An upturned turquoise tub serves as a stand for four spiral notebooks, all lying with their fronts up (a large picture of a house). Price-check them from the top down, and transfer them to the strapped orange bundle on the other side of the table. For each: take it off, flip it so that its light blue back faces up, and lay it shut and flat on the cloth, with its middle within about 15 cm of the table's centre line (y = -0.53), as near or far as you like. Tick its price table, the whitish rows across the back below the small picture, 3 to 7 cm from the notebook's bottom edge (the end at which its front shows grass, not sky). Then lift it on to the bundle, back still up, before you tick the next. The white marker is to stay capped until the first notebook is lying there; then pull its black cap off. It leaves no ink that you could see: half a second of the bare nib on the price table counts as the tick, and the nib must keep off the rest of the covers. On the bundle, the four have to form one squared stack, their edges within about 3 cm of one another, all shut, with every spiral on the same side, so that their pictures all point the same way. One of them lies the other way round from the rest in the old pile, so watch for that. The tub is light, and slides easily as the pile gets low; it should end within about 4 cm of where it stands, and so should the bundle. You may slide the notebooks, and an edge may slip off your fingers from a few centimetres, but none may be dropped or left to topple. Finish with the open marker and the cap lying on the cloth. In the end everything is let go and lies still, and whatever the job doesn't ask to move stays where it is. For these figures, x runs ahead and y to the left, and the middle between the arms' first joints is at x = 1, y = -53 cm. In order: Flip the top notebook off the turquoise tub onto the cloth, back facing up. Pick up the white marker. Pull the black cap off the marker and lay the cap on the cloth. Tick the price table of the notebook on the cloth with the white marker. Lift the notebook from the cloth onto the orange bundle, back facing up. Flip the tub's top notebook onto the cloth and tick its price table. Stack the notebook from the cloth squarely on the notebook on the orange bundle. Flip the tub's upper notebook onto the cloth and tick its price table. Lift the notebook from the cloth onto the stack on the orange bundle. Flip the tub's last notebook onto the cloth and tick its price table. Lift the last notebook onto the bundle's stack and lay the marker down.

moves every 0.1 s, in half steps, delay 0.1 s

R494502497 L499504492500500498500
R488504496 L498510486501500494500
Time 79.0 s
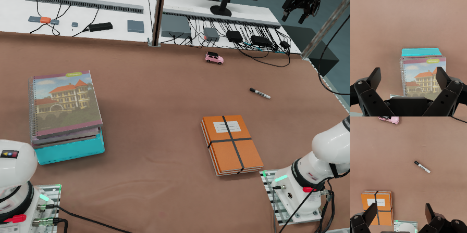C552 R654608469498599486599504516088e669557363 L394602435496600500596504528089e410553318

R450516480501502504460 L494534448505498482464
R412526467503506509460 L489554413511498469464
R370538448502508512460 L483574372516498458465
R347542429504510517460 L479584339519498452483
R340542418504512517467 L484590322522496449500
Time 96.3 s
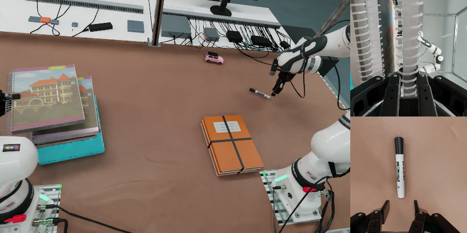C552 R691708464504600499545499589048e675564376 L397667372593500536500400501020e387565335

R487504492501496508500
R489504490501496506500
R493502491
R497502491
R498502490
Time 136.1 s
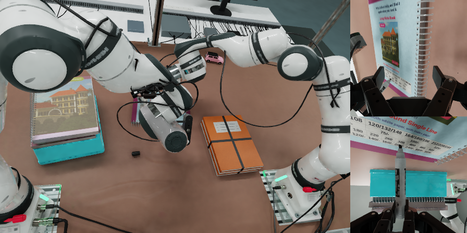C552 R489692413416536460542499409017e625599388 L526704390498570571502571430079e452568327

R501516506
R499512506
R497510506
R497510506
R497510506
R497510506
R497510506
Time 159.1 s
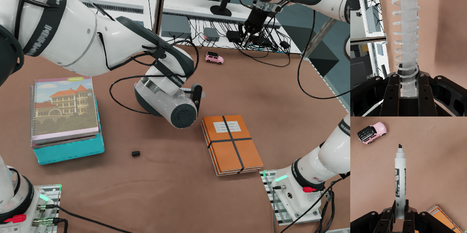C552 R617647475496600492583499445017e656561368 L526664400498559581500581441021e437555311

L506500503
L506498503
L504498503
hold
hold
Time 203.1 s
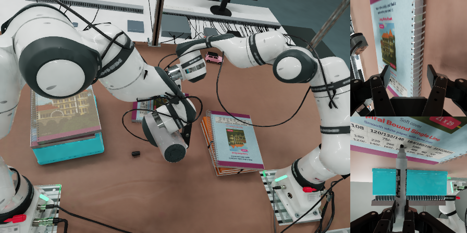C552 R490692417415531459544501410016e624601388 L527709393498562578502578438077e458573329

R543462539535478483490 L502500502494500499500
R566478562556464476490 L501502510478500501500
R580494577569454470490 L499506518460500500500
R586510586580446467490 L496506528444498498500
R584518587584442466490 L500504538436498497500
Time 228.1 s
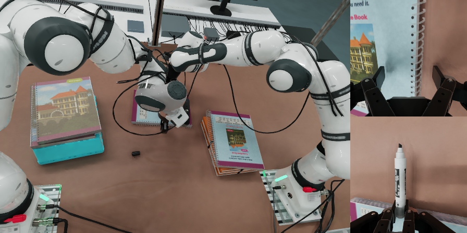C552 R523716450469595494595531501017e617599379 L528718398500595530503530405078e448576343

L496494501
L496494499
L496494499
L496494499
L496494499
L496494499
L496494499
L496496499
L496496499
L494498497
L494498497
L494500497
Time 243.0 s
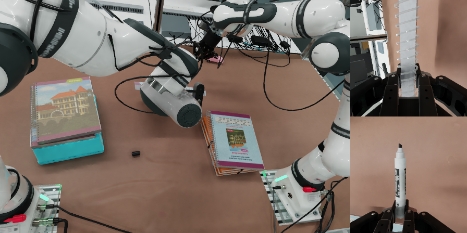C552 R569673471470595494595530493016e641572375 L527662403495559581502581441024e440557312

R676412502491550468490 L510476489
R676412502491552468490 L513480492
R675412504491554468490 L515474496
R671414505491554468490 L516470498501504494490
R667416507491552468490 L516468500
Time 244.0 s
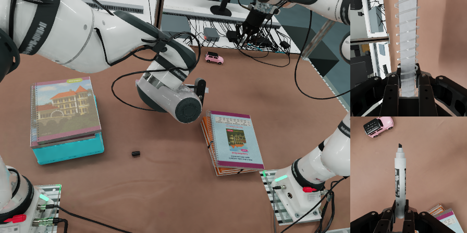C552 R614648475490599491586504448016e654562368 L528658401498559581502581441024e436555310

R524494504502508488490 L500508500
R524494504502508488490 L502508500
R524494504502508488490 L502508500
R518494503501506490490 L502508500
R510494501501502494490 L502508500
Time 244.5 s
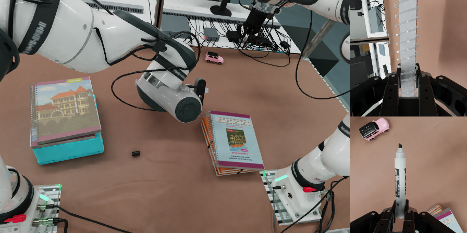C552 R616648475494599492584501446016e654562368 L527658401498559581502581441024e436555310

R504496501 L502508500
L502508500
L502506500
L502504500
hold
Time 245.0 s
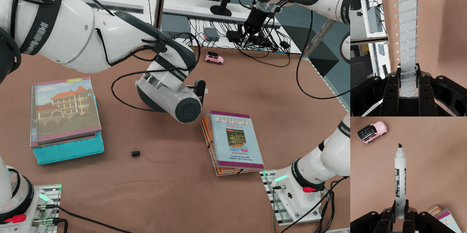C552 R616647475495600492584500445016e654562368 L527659401498559580502580441024e437555310

hold
L502496502
L502496502
L508494501500502500490
L512490500498504502490
L537476495489520504490
L558464492481534507490
L578446489474548510490
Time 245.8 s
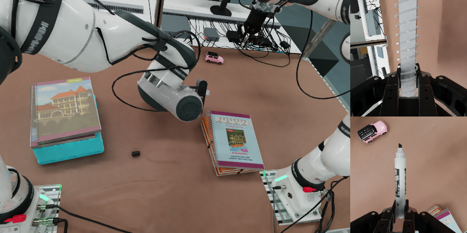C552 R616647475495600492584500446016e654562368 L532659400503564577495577436024e436555310

L584432490470556512490
L584422490470560512490
L587420489470562510490
L585426486473560508490
L562446489481544505490
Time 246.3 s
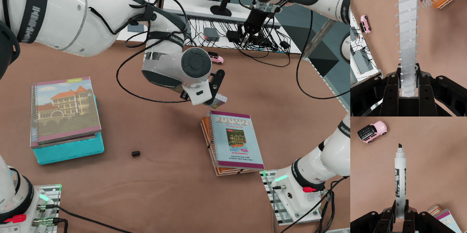C552 R616647475495600492584500445016e654562368 L547649398520579557467561428024e435555311

L569450486481544505490
L584460480481550503490
L601466477482558501490
L615484473491560493490
L624500468498562484490
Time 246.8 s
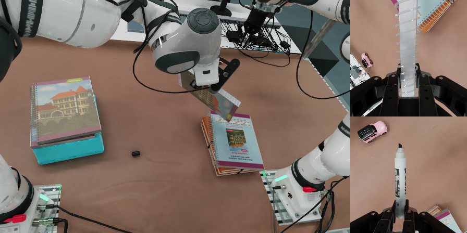C552 R616647475495600492584500446016e654562368 L560639393534586538440550438024e436556313

L631514463504562474490
L631520459504564470490
L630520459507564469490
L629516461507564467490
L629510465507560467490
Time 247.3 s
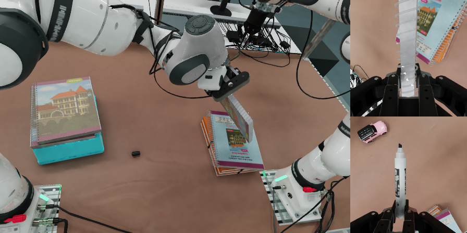C552 R616647475495600492584500446016e654562368 L583643381559579517425561474024e443561323

L631508465505558466490
L613514476502546470490
L595522484498534471490
L567536496495518479490
L546546501494506483490
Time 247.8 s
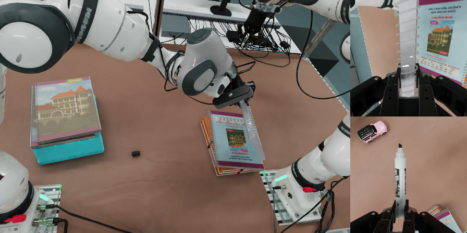C552 R616647475495600492584500446016e654562368 L598648375571571500429571501024e447571337

L533544499494500489490
L525540496495498491490
L524524491495498491490
L524512491497498491490
L522516491497498491490
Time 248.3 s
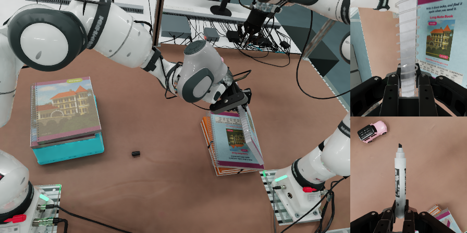C552 R616647475495600492584500446016e654562368 L600657377572569498431572501024e450577343

L522522489497498491490
L522526489497498493490
L522530489497498493490
L520528487499498494490
L520524489499496494490
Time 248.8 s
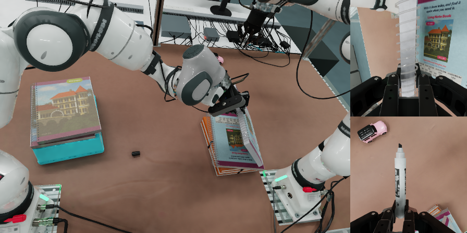C552 R616647475495600492584500446016e654562368 L600661377572569497431572501024e450579344

L520522489499496494490
L518520489499496494490
L518518489499498494490
L516522488
L516522488
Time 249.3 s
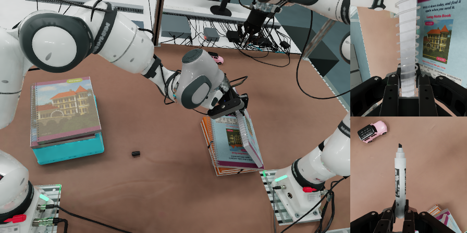C552 R616647475495600492584500446016e654562368 L601663377573568497432573501024e451580345

L514520488
L514520488499498496540
L514518488499498496540
L514518488499498496540
L512522488498498498530
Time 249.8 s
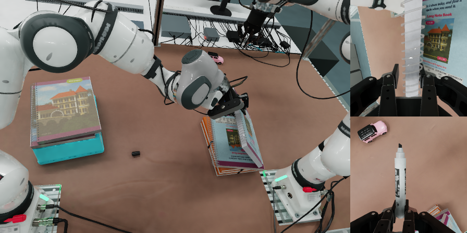C552 R616647475495600492584500446016e654562368 L601663377574567498433574501049e452581345

L510522487496498497516
L506520487
L504514486
L504508488
L503502490
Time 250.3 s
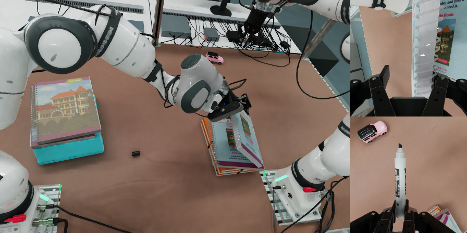C552 R616647475495600492584500446016e654562368 L602666376575567498433575500065e453582346

L501498494
L501496494
L501498494
L501498496
L501498496
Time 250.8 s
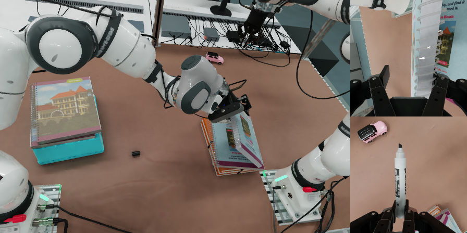C552 R616647475495600492584500446016e654562368 L602666376575567498433575499065e453583347

hold
L494506499
L488514498
L474542500
L460568500
L452596499
L452612499
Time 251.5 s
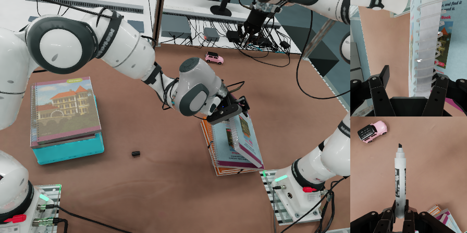C552 R616647475495600492584500446016e654562368 L601670376575567499433575498065e453584347

L464608499
L476594498
L488570502504504499500
L491552507506504499500
L495534509508504499500
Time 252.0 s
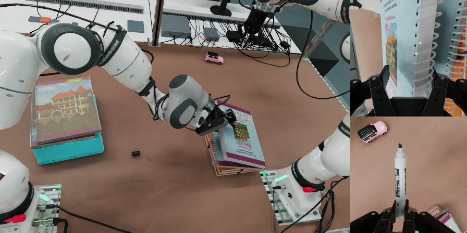C552 R616647475495600492584500446016e654562368 L595689374574567497433574496065e453592353

L498522512508504499500
L500510512508504499500
L502504512508504499500
L502500514508504499500
L502498516508504499500
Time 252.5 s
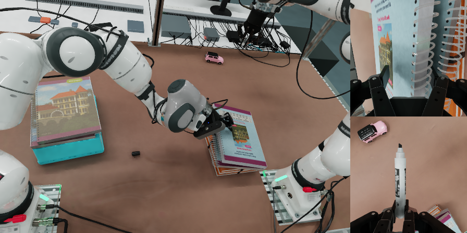C552 R616647475495600492584500446016e654562368 L595693373574568497432574496065e454594354

L502498516509504497500
L502498516509504497500
L500498516506502499500
L500500512
L499500508
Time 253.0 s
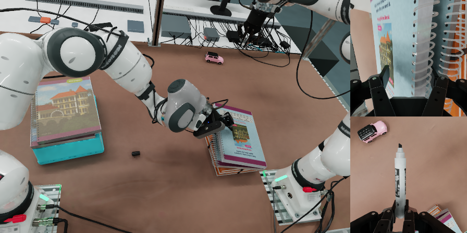C552 R616647475495600492584500446016e654562368 L595692375574567498433574499065e454594354

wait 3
L496498501
L493498503
L479498503
L465498501
L451496503
L435496500
